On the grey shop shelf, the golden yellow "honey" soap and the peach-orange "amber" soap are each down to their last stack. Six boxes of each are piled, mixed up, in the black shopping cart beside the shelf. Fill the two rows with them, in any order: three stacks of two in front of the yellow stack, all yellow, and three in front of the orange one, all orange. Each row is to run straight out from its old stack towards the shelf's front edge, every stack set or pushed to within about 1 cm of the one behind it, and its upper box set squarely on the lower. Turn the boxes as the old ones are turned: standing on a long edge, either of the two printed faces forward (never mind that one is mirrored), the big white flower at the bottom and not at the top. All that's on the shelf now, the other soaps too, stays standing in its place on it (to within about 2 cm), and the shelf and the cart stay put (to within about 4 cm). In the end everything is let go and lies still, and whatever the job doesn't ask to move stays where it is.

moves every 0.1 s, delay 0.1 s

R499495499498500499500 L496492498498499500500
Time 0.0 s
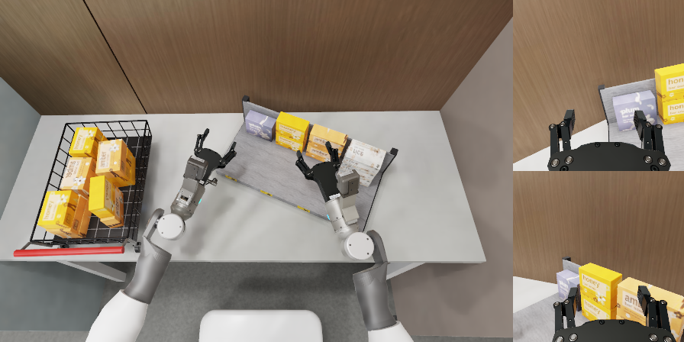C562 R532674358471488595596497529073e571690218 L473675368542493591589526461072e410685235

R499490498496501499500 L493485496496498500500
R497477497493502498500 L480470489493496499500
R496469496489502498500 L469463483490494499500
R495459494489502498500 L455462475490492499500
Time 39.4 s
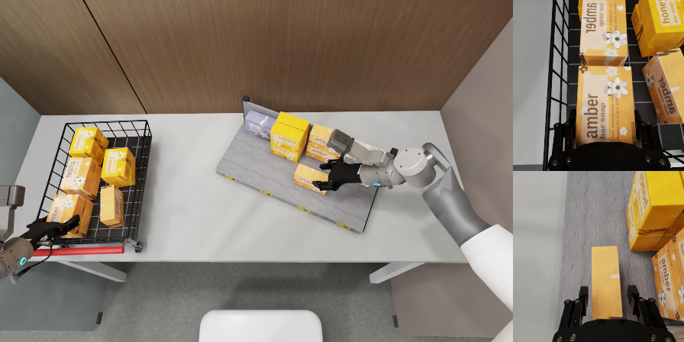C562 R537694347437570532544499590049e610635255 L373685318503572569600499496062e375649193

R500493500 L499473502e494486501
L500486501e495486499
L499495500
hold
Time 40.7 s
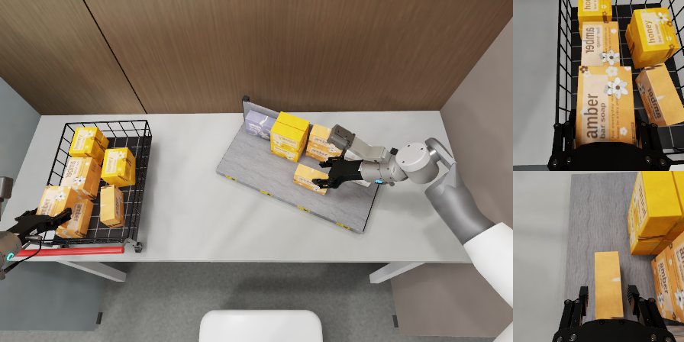C562 R535690346435570530543501590049e609634256 L374676319503570572600503492062e373644193

R456466493491494508500 L539489507509522512490
R447458492491492510508 L547488507510526514490e497484495
R446457492490492510508 L550488507510528515490
R446457492490492510506 L550488507510528515490
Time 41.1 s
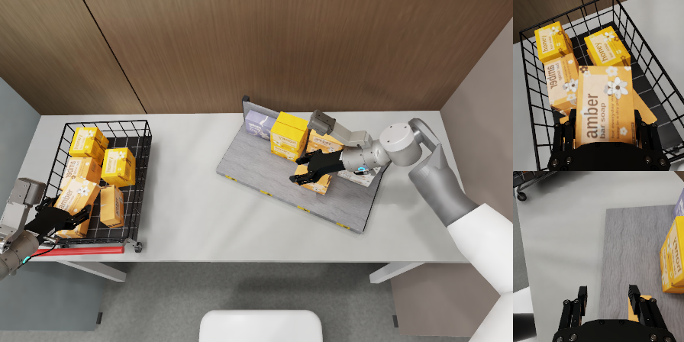C562 R517677343425565514533518593053e603632264 L390671322516560578590523463062e372640191

R445457492490492511500 L550488508510528515490
R446457491489492511500 L550487508511528515490
R446457491489492510500 L550487508511528515490
R448458492490493509500 L550488508510528514490
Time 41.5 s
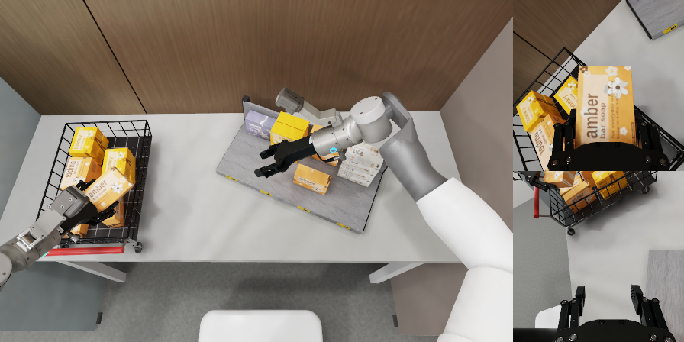C562 R495660338415553495517537591057e591630275 L410665324536553577562548438062e369634195

R450460493490493509500e461497521 L550488508510528515490
R462470495493495508500 L548488509511527515490e491485535
R473479497495497506500 L548487509511527515490e492482539
R488490499497499503500 L548486510512528515490
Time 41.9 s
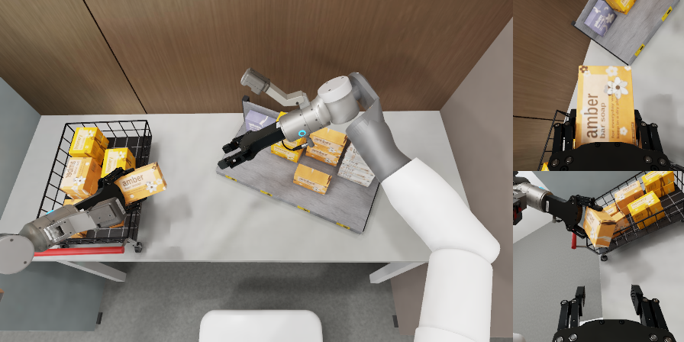C562 R477646335411541481504549587057e578629282 L430660327554551567522568430062e366627208

R495496500 L548486510512528515490
Re501492500 L544488509510526514490
Re501491500 L541488509510524514490
R501503502 L529491508508517510490
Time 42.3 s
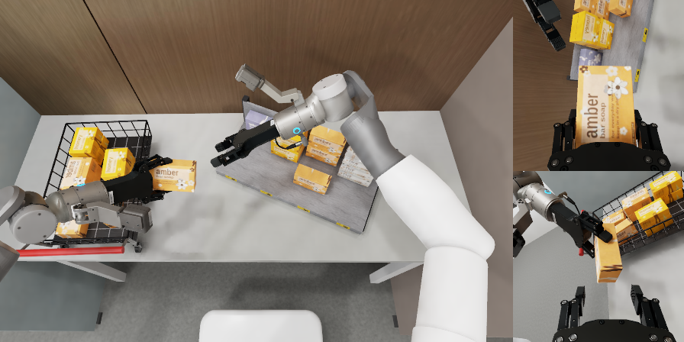C562 R475643335410539479502551586057e576627283 L449655330567553551482579442062e365617225

R501502502 L519493506505511506490
R500501502 L507497503502504503490
L501499502
hold
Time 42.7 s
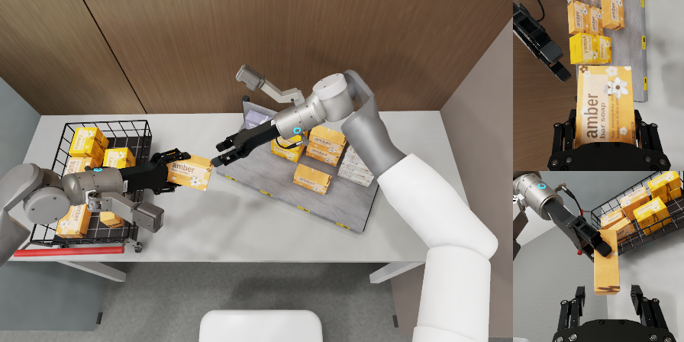C562 R475644335410539480503551586057e576626283 L456653331570555545468581450062e367611234

hold
hold
R496503499
R492506497
R484511492501500500500
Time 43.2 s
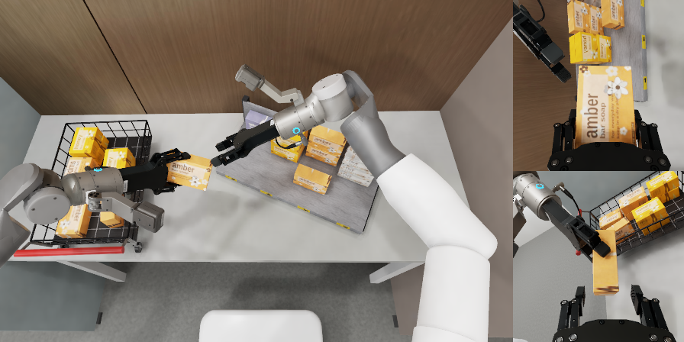C562 R474644335410540480503550586057e576627283 L456653331570556546468581450062e367611234

R478513490
R475512489
R476510491
R483507494
